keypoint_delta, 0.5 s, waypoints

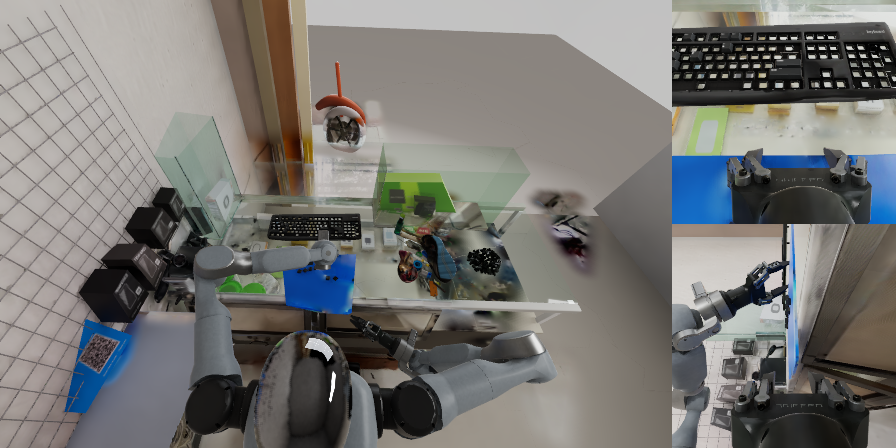R 95 1043 355, -84 1 55, 0 100 0, 43. L -24 1047 661, 0 84 54, 100 0 0, 79. Camera 1054, 2 78 62, 100 -3 0

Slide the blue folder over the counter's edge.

R490510506499495500499504500 L501502472506502494497502499
